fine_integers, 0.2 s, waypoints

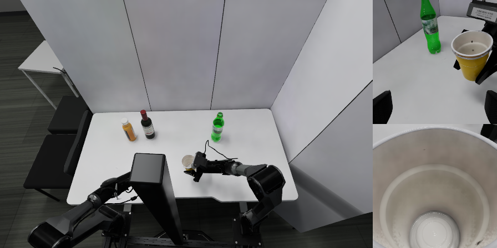R 240 -29 129, 25 79 -57, 96 -30 1, 53. L 209 110 222, 59 -71 -38, -80 -58 -16, 93. Camera -171 -41 1096, 57 2 -82, 0 -100 -2
23959,-2933,12874,-19123,-14148,-10131,5280,20930,10962,22229,20130,-11681,14685,9252

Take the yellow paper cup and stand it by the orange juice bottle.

23514,-1251,14522,-18030,-15160,-9670,5232,21416,7494,21759,17856,-13329,12421,9196
